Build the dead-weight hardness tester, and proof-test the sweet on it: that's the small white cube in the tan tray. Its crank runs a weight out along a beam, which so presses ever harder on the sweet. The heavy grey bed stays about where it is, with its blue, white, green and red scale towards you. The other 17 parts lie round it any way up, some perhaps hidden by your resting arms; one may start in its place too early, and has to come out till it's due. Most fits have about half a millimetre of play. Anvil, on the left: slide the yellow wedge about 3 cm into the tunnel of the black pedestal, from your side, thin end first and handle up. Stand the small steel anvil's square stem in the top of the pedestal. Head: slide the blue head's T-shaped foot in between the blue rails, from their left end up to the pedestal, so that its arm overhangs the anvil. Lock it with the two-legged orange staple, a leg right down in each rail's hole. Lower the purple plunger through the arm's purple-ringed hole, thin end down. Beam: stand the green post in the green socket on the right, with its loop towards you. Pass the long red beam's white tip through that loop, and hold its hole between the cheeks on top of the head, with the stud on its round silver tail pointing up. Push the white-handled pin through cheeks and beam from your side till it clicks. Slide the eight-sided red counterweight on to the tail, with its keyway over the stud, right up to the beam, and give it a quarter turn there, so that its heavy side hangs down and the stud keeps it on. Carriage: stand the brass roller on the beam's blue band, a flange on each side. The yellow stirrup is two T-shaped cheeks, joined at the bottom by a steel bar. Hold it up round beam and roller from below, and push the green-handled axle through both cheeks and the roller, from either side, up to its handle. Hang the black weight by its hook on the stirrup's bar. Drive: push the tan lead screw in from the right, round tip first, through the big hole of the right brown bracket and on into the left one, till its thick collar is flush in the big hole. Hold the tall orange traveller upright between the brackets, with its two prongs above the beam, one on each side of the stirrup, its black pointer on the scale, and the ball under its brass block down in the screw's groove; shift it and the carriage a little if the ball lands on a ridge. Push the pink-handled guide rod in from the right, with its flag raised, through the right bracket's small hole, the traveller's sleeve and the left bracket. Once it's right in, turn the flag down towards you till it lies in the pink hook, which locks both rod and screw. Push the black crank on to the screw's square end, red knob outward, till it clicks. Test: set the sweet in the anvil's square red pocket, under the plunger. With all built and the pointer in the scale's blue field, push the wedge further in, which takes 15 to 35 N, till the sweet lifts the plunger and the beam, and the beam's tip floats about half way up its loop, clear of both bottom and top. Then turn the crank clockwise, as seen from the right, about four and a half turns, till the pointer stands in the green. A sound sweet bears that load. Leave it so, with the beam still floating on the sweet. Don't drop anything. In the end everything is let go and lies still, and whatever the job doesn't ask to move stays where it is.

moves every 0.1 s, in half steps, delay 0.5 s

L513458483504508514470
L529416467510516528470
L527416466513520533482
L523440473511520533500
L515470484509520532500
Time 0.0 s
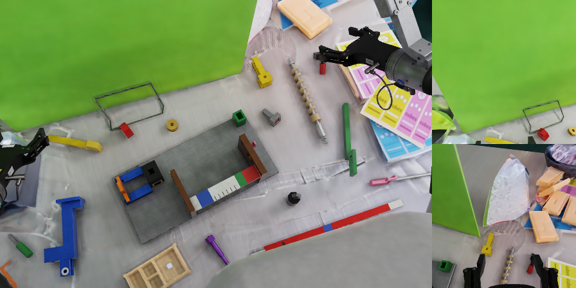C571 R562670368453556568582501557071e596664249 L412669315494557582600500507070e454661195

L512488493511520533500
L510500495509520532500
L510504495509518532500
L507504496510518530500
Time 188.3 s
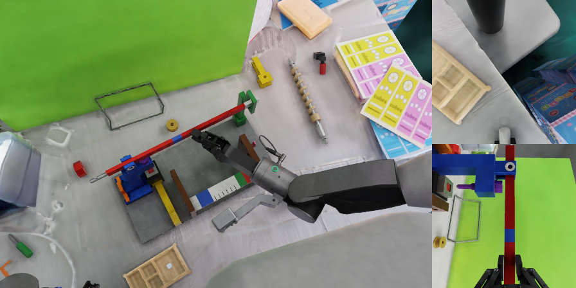C571 R489689324416502554498400501016e611640291 L438727240512599496472500404015e405602193

L549442581518534495490
L548442583518534495490
L550442584521534494490
L548442583520534496490
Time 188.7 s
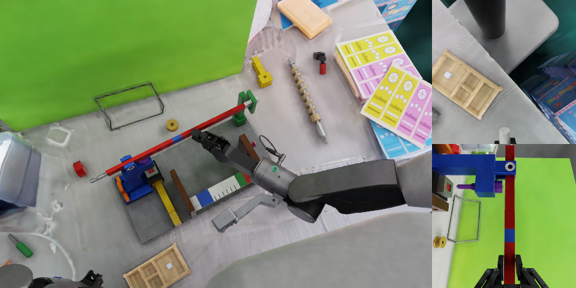C571 R489689324416502554498400501016e611640291 L444716249514599501458507410015e405599192

L547444581518534497490
L548442583518534495490
L546442583518534495490
L534456567514524496490
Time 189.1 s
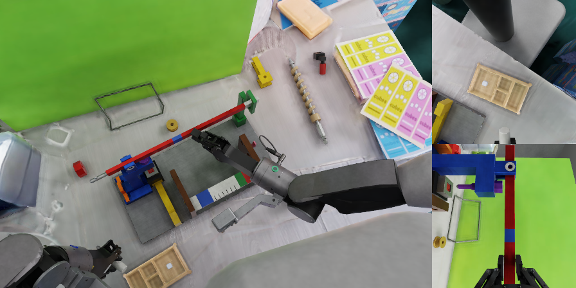C571 R489689324416502554498400501016e611640291 L454705265520598509438520424015e404602197

L521472548509514497490e503522526
L511484533506510500490e504520516
L510490522504508499490
L509490517504508499490
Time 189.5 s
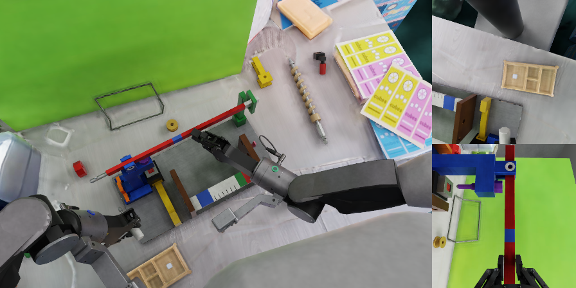C571 R489689324416502554498400501016e611640291 L464694280526595515422530445015e404606205

L505494512
L499498512
L496502513
L495502515
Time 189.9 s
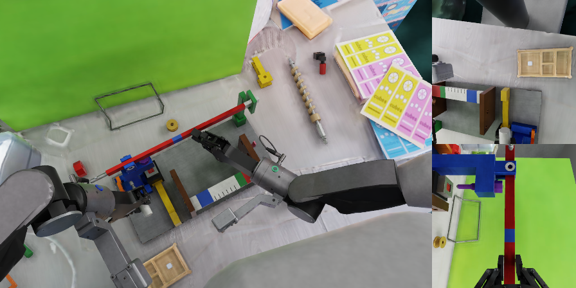C571 R489689324416502554498400501016e611640291 L467690287529594517418534453015e404609210

L495502515
L494502515
L497500512
L498498506
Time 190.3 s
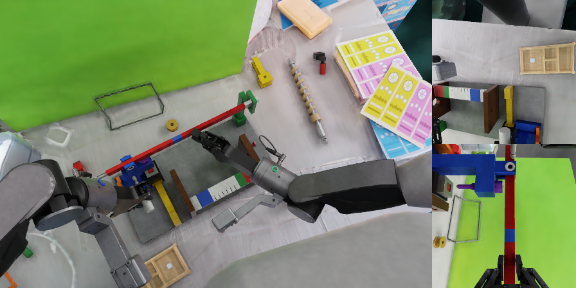C571 R489689324416502554498400501016e611640291 L467689290529594518418534455015e404610212

hold
hold
hold
hold
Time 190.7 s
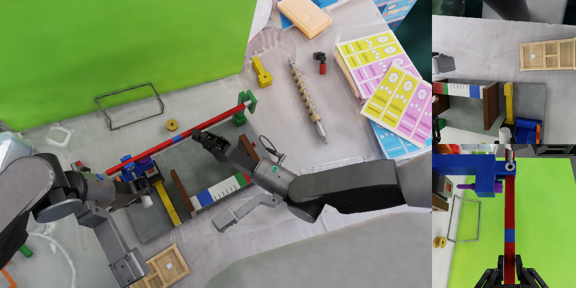C571 R489689324416502554498400501016e611640291 L467690292529594518418534455015e405611214

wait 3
L496500505499500498490
L495500509497498497490
L495500511
L498500508
L498500506
L498500508
L496500507
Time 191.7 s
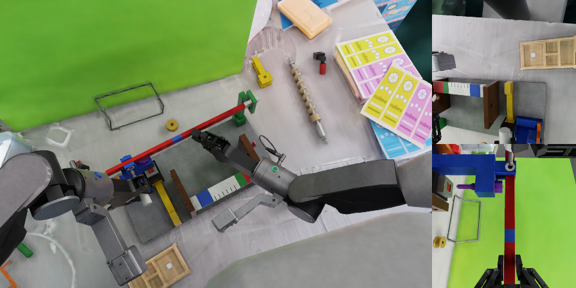C571 R489689324416502554498400501016e611640291 L466690293530594517418535454015e405611214

L495500509
L496500505
hold
hold
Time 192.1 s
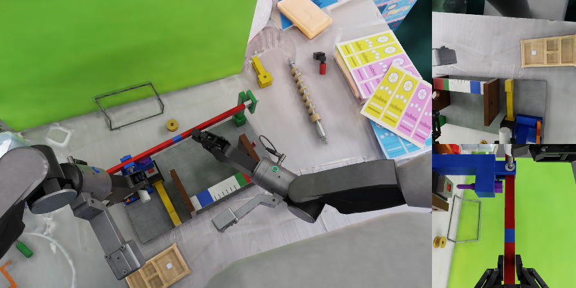C571 R489689324416502554498400501016e611640291 L465690294530594517418535454015e405611215

hold
L498502506
L495502509
L495502511
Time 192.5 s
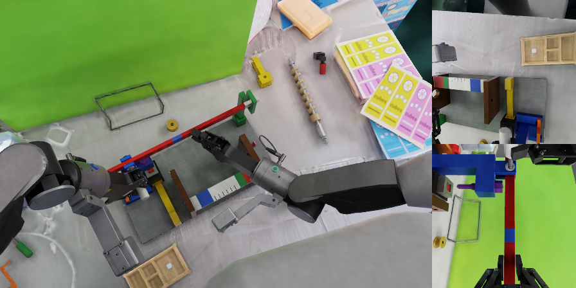C571 R489689324416502554498400501016e611640291 L465690295530594517418535454015e405611216

L495500511
L495500509
L495502509
L495502511
L495500509
L495500511
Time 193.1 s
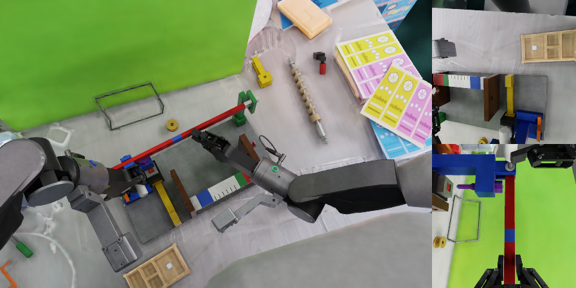C571 R489689324416502554498400501016e611640291 L464690297530594517418535454015e405612217

L495502511
L495502509
L495500509
L495500511
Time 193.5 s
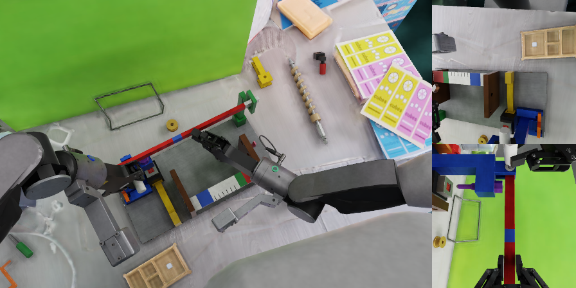C571 R489689324416502554498400501016e611640291 L463690299530594517418535454015e405612218

L495502509
L498502508
L498500508
L496500505
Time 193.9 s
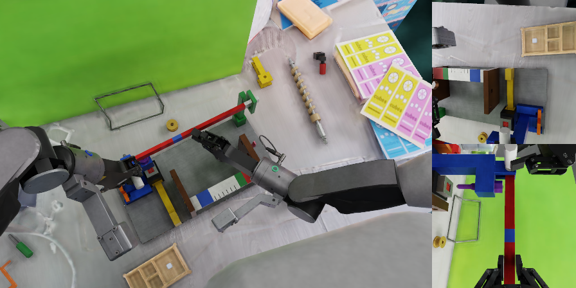C571 R489689324416502554498400501016e611640291 L462690301530594517418535454015e406612220

L497502503
L499502504
L499502504
L499502504
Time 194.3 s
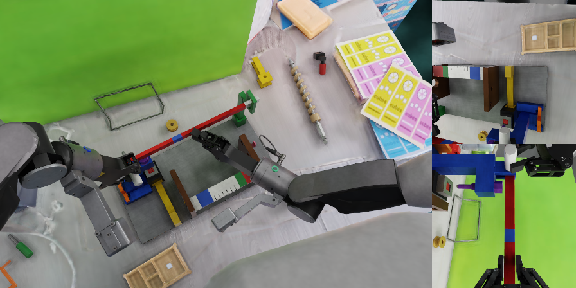C571 R489689324416502554498400501016e611640291 L461690302531594517418535454015e406612220

L499502504
L499502504
L499502504
L499502504500498500514
L499502504500498500511
L499502504500500500508
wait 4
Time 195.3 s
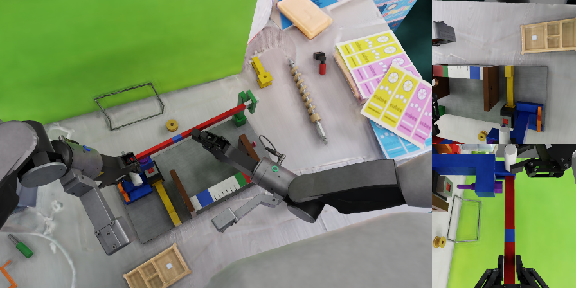C571 R489689324415502553498400501016e611640291 L461690303530594517418535454025e406612221

hold
hold
hold
R502500501501500498514
R502500501501500498508
R500498500500500500505
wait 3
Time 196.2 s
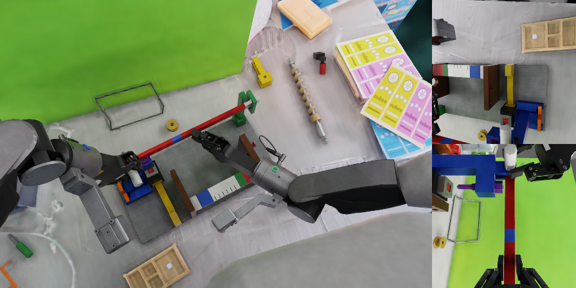C571 R489689324416503554497400501017e611640291 L461690303530594517418535454025e406613221

hold
hold
hold
hold
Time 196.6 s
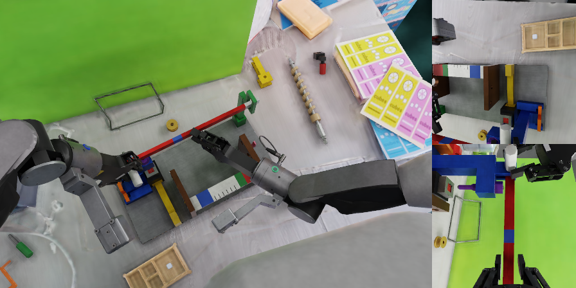C571 R489689323416503554497400501023e612639291 L461690303530594517418535454025e406612221

R525498487 L492474493
R548498472 L482448490
R564506481 L471432500499492502524
R567508499 L467430507499484502524
R552506507 L476448510499486502515
R549506517 L476470512499484502500
R557504525 L473484513498480501500
R566506536 L469486514495476503500
R567506541 L469488514495476503500e496478505
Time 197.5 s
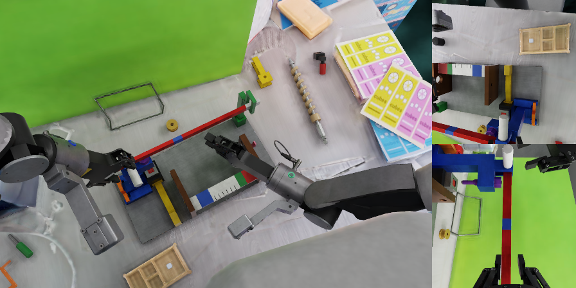C571 R500688321416502554498400501023e618636289 L456679301530594516421534449046e405608218

R567504541 L471490514495476503500e496476505
R567504541 L467494513495476503500
R565504540 L469496512495476503500
R567504541 L470496510493476502500
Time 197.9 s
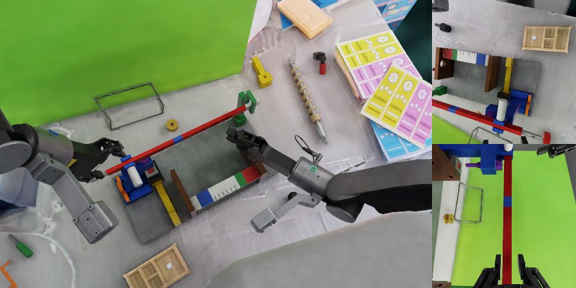C571 R511689325415502553498400502023e624630288 L451675303526595517428531438049e404605218

R568504539 L474496511494476500500
R568504539 L473496515496476501500
R565504540 L471496514495476503500e499480510
R565504540 L473496513495476503500e499476512
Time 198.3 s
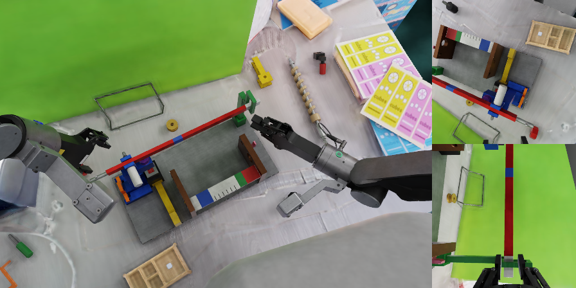C571 R524689333415503553498400502023e629625287 L445674306521596518440527425049e404603218

R568504539 L469496512495476503500
R568504539 L471500512494476500500
R566504538 L471502512494476500500
R566504538 L474502511495476503500
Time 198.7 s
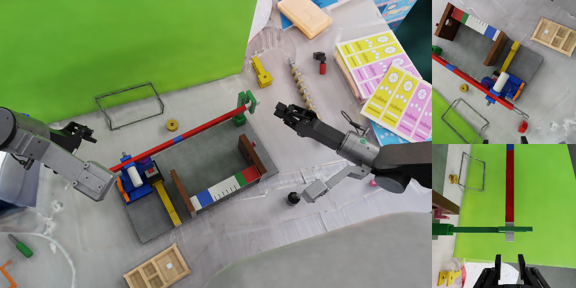C571 R537689340415502553498400502023e632621286 L440674308518597517454523414049e404602220

R568504539 L474504511495476503500e502480515
R566506536 L474506511493478502500e501478517
R566506536 L470510510493476502500
R564506536 L476516510493476502500
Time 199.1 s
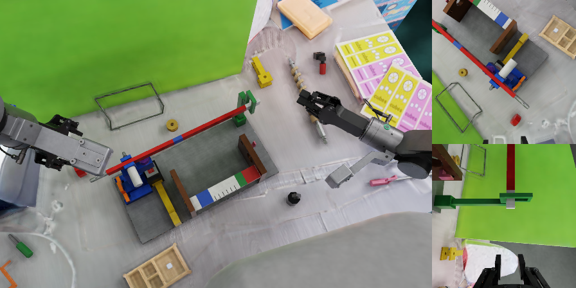C571 R549690348415502553498400502023e634618285 L433674311513598515469519407049e404599222

R563504535 L479522508493476502500
R536504521 L479540506493472502500
R510504507 L477556506491466502500e507500527
R496502499 L485570502489468501500e509502532
